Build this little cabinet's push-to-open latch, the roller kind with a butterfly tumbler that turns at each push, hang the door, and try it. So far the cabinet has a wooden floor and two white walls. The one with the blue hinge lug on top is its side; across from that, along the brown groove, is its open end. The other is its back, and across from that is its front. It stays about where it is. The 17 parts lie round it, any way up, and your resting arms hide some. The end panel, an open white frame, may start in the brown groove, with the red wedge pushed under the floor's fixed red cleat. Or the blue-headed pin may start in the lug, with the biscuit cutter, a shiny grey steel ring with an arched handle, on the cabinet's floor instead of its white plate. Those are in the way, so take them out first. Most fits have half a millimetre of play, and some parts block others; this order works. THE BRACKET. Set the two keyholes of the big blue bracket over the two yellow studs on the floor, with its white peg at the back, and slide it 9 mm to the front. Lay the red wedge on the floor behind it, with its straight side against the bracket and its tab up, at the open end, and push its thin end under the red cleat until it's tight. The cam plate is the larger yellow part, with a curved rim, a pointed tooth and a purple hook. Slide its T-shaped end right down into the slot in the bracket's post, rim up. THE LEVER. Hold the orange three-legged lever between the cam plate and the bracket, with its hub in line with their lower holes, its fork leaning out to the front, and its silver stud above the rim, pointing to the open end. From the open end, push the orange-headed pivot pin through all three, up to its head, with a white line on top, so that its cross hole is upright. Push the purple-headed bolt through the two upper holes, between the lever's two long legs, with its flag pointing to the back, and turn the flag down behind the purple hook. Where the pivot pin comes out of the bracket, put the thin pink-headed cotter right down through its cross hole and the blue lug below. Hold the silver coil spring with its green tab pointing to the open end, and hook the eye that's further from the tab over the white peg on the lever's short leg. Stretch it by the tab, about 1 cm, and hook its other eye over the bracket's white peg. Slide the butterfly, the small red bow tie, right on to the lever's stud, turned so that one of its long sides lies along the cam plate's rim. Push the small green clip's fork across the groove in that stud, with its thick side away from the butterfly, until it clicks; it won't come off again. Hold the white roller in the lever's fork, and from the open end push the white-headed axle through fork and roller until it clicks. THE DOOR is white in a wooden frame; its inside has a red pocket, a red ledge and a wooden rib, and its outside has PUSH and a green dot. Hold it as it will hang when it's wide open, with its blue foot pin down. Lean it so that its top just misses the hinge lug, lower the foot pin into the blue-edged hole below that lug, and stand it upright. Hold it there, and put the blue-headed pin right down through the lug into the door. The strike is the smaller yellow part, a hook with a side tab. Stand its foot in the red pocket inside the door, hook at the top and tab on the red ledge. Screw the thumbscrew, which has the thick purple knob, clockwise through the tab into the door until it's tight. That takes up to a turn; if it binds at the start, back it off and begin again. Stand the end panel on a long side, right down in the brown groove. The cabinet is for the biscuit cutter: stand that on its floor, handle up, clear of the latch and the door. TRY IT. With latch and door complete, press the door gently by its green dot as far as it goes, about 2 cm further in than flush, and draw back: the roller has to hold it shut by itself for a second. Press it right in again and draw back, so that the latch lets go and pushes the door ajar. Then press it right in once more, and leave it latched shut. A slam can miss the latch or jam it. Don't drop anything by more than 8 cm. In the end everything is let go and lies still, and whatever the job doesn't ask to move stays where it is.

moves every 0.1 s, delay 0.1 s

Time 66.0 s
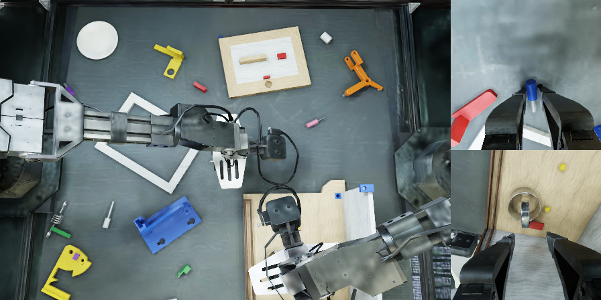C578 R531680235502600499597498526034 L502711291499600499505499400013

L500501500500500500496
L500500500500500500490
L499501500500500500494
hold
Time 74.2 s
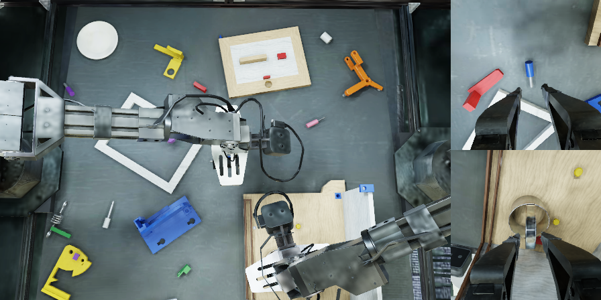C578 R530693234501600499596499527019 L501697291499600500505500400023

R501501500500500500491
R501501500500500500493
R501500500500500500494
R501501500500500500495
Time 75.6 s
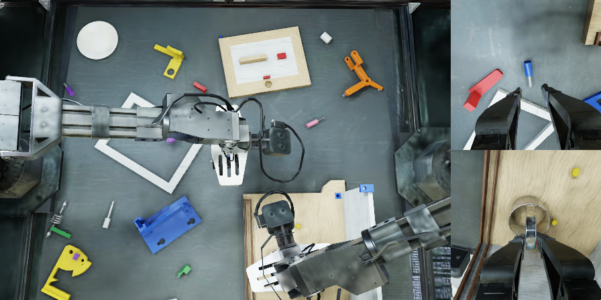C578 R532690235503600500596497527010 L502693291502600497501497400023

R513467539 L484497529487521478505
R519482557 L481508535486520476506
R522492564 L480511535487517477500
R525497564 L481511529488515478500
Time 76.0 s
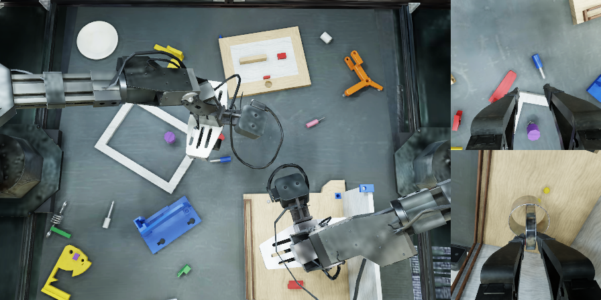C578 R537683248501600500596499528010 L497692300524595481472487405029

R526498562 L482511525488514480500
R526498562 L482512525487515480505
R526499562500501500500 L482512526486517479505
R526500561 L481513528483519477500
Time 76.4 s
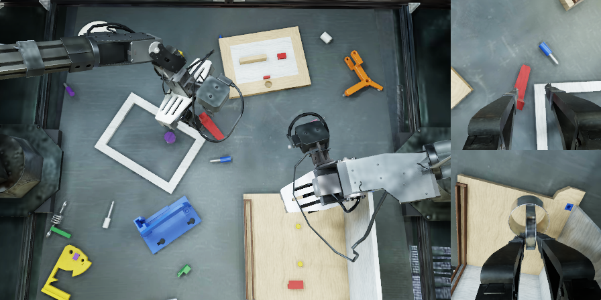C578 R546682270501600499596500528010 L492693310542582461446489417032

R527501561 L479515530481521474500
R526501561 L480513528482519475500
R527501562 L483509526483517477500
R527501561501502499500 L491506515489510487500
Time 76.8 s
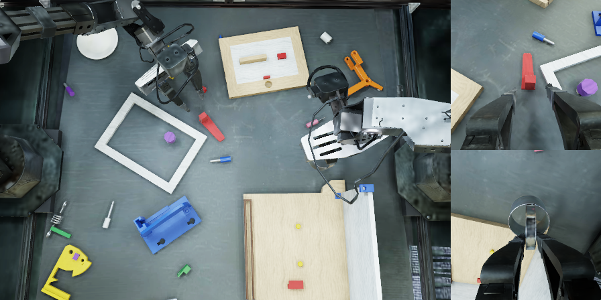C578 R555682292500600499596500529010 L486697321550558436423497437034

R527501561 L496505505493504495500
R527501561 L500504499496501499500
R528501561 L500505497497500499500
R527500562 L500505496497500500500
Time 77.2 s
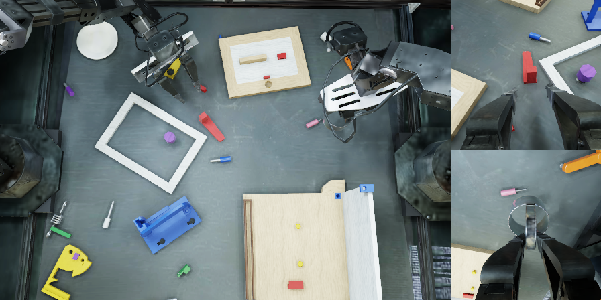C578 R566682315501600500596499529010 L484697324551550430419501441034

R525499563 L500505496
R523498565 L499505496497500500500
R524498564500501501500 L499505497497500500500
R524498565 L499505496497500500500
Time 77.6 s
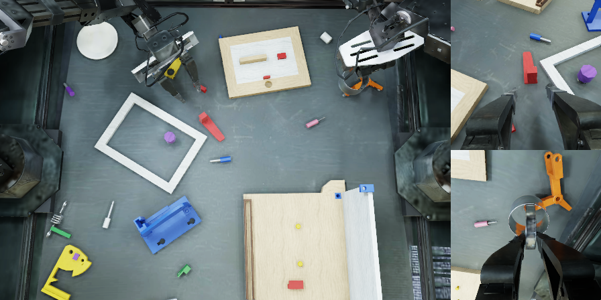C578 R574683334501600500596499529010 L484697324551550430419501441034

R524498565 L499505496497500501500
R525498565 L499506496497500501500
R525497565 L499505496497500501500
R525502562 L499506496497500501500
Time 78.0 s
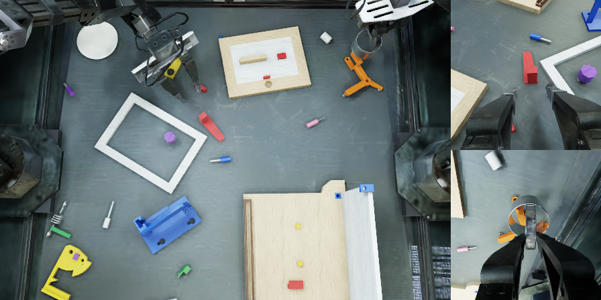C578 R583683355501600499596499530010 L484697324551550430419501441034

R525506560 L499505497497500501500
R516519540 L499506497497500501500
R507529521 L499505496497500501500
R499521509 L499505497497500500500
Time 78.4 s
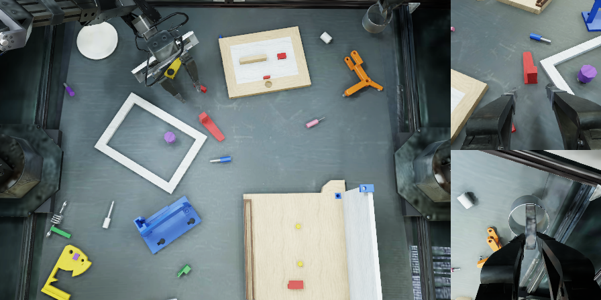C578 R590689373501600499596499528010 L484697324551550430419501441034

R499510504 L499506496497500501500
R500502501 L499505497497500501500
L499505496497500501500
L499506497497500501500
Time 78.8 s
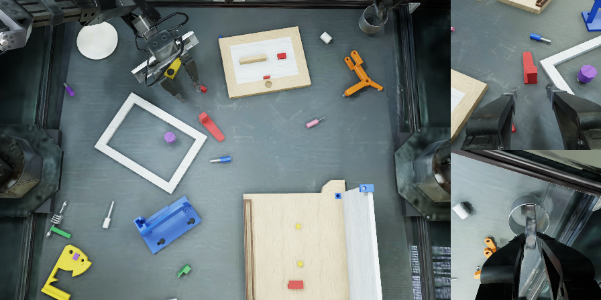C578 R590692373500600500596500528010 L484697324551550430419501441034

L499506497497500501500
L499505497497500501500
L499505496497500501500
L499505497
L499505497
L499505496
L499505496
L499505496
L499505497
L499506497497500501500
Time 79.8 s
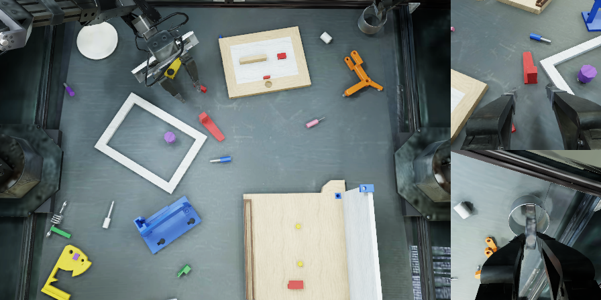C578 R590692373500600500596500528010 L484697324551550430419501441034

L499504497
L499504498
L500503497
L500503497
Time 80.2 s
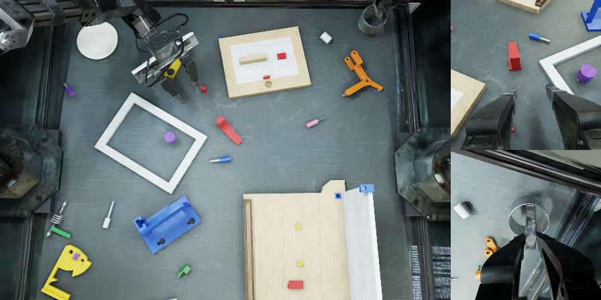C578 R590692373500600500596500528010 L484697324551550430419500441034

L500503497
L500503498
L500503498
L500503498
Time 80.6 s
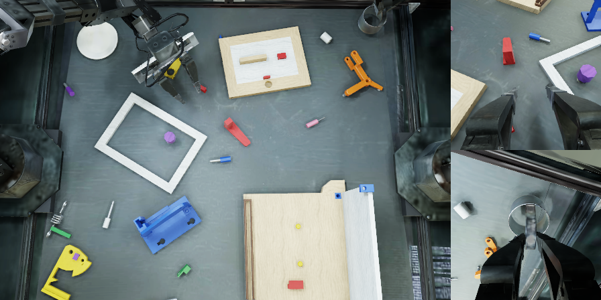C578 R590692373500600500596500528010 L484697324551550430419500441034

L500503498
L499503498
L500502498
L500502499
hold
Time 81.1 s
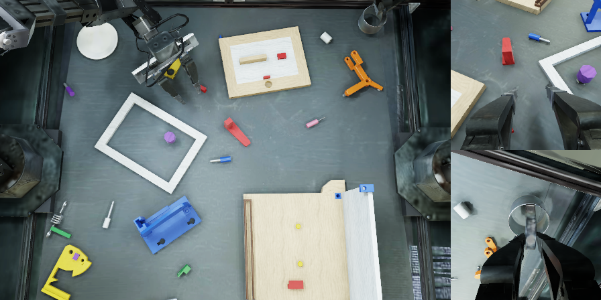C578 R590692373500600500596500528010 L484698324551549429419499441034

R500504500
R500507500
R500509500
R501507498
R501508497
R501509497
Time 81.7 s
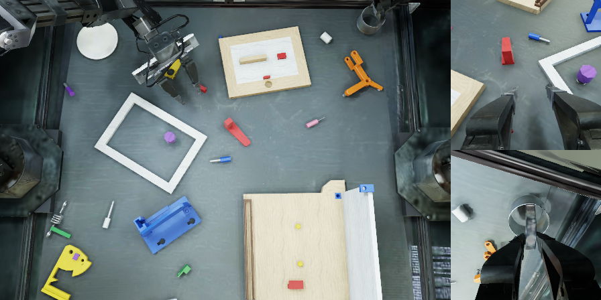C578 R590693374500600500596500528010 L484698324551549429419499441034

R500510497
R500509498
R501509497
R500508497
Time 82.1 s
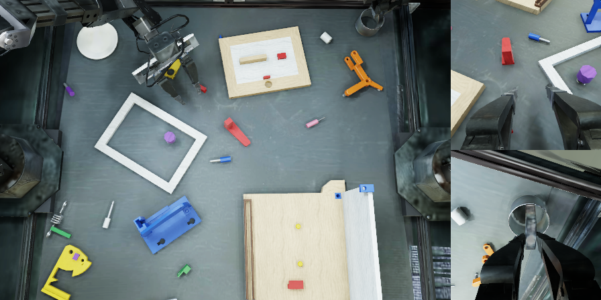C578 R590696374500600500596500528010 L484698324551549429419499441034

R500508498
R500508498
R500500500500500500500
R500500500
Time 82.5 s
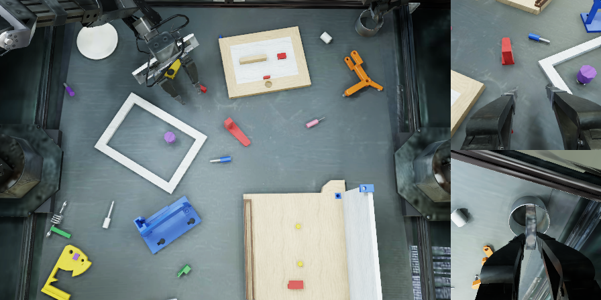C578 R590697374499600501596500528011 L484698324551549429419499441034

hold
hold
R500499500500500500514
R500498499
R500499500500500500508
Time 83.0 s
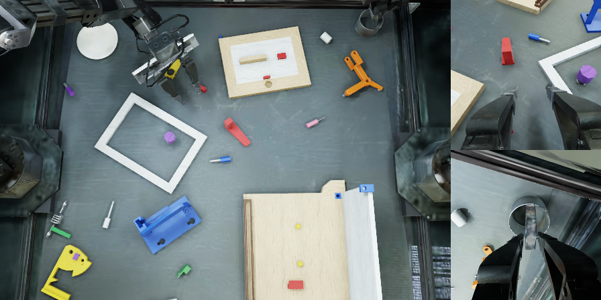C578 R590697374499600501596500528018 L484698324551549429419499441034

hold
hold
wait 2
R499492501
R499487500
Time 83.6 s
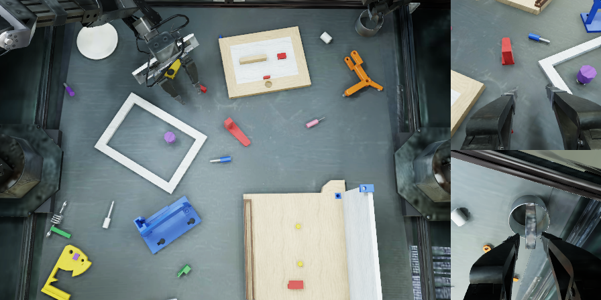C578 R590696373500600500596500528023 L484698324551549429419499441034

R499476502
R499467503
R499474503
R499486502
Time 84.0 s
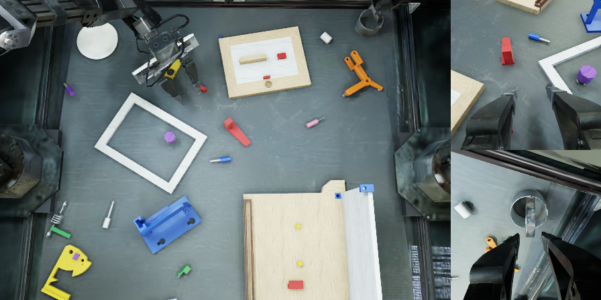C578 R590689373500600499596500528023 L484698324551549429419499441034

R499493502
R499495502
R499494502
R499494503
R499495503
R499495503
R499495502
R499495502
R500496502
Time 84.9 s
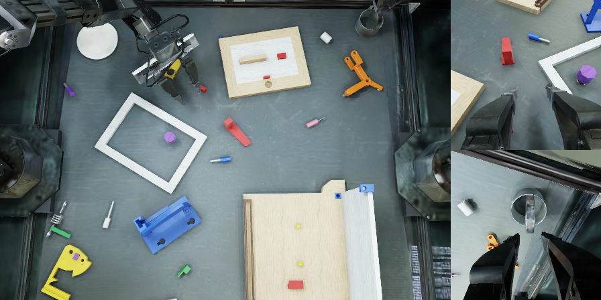C578 R590689373500600499596500528023 L484698324551549429419499441034

R500496501
R500496501
R499496502
R499496502
R499497501
R499497501
R499497501
R500497501
R499497501
R499497501
R500498501
R499497501
R500497501
R500498501
R486495488502494503500
R473492476503487505500
R458491461503481508500
